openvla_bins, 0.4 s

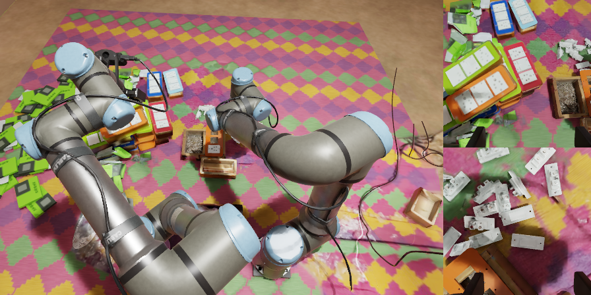R 67 -100 1169, 0 48 88, 77 56 -30, 88. L -309 -154 848, 2 8 100, 100 6 -2, 88. Camera 1062, 2 -55 -84

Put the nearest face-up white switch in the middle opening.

132 146 164 117 135 145 255 128 128 128 128 128 128 255
